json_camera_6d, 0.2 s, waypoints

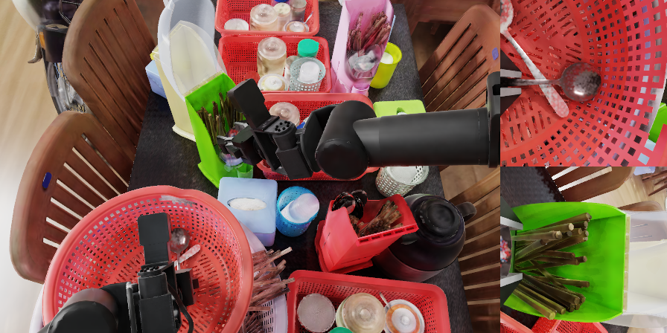R -39 -67 815, -53 -19 83, 72 -61 33, 43. L -135 216 736, -2 12 99, 99 -15 4, 11. Camera 880, 0 -48 -88
{"right": {"position": [-0.039, -0.067, 0.815], "rotation": [-0.443, -0.769, -0.461, 0.721, -0.611, 0.326], "gripper": 0.043}, "left": {"position": [-0.135, 0.216, 0.736], "rotation": [-0.158, -0.980, 0.119, 0.987, -0.155, 0.035], "gripper": 0.011}}

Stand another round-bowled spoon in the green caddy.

{"right": {"position": [-0.040, -0.060, 0.826], "rotation": [-0.453, -0.764, -0.459, 0.712, -0.620, 0.330], "gripper": 0.054}, "left": {"position": [-0.135, 0.210, 0.725], "rotation": [-0.152, -0.981, 0.118, 0.988, -0.149, 0.031], "gripper": 0.000}}
